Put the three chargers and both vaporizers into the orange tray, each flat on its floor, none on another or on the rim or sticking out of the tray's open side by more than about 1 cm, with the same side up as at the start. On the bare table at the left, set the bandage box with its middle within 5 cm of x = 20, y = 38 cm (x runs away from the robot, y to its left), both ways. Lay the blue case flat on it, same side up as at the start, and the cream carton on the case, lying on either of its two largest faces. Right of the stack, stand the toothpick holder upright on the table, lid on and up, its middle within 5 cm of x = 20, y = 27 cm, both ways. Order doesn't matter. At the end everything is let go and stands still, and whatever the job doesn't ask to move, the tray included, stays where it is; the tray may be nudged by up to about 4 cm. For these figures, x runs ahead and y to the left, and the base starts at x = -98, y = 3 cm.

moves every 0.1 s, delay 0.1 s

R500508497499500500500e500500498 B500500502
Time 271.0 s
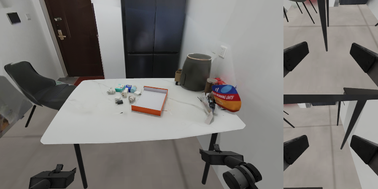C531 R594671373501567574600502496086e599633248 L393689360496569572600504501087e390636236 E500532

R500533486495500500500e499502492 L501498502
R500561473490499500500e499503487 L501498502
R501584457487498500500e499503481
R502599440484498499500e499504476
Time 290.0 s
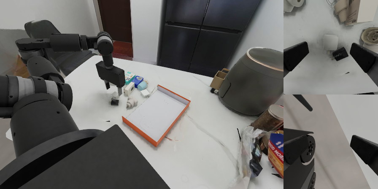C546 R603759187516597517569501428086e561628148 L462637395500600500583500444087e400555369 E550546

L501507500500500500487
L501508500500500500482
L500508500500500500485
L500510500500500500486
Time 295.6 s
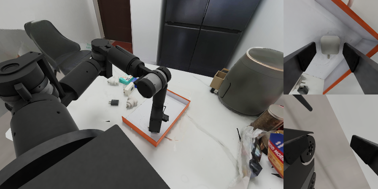C546 R604765183516597517569501428086e562634144 L517648334499600500482499402055e462566371 E550546

L500491500e501502500
Le501506499
hold
hold
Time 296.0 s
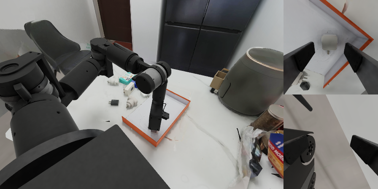C546 R604765183516597517569501428086e562634144 L517643334500600499481499402061e461565371 E550546

hold
L498499506500496500500e496499501
L490498521501487501500e483497505
L479496538501476501500e467495508
L469494549501467500500e452494509
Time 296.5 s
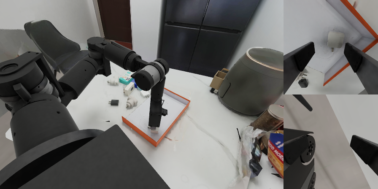C546 R604765183516597517569501428086e562634144 L514643340499600500495500400061e456564372 E550546

L461493553501461500500e443494506
L455493552501459500500e439495501
L453494545500461499500e441497496
L456495535499465499500e447499492
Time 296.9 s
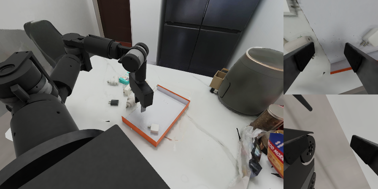C546 R604765183516597517569501428086e562634144 L500640360499600501545502411061e435562374 E550546

L465496524499472499500e460500491
L479498513499483499500e476500494
L492499504500494500500e492500497
L498500501
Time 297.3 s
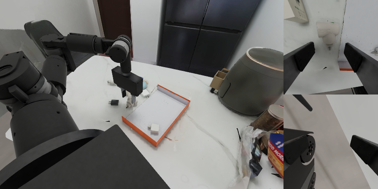C546 R604765183516597517569501428086e562634144 L484638371500600500578500437061e418561371 E550546

hold
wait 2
L500506500
L500512500500498500500
L500513501
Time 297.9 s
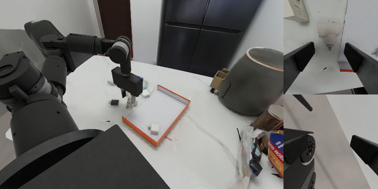C546 R603759187516597517569501428086e561628148 L485634375500600500578500438061e418556376 E550546

L500511501500498500500
L499511500
L499513500
L500513500e500511499
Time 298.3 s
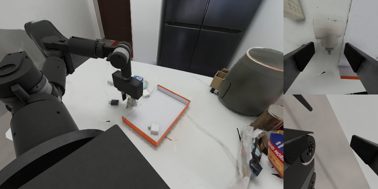C546 R603759187516597517569501428086e561628148 L485639375500600500579500439061e418557376 E550546

L500513500e500512499
L499514499
L499513499
L500507500
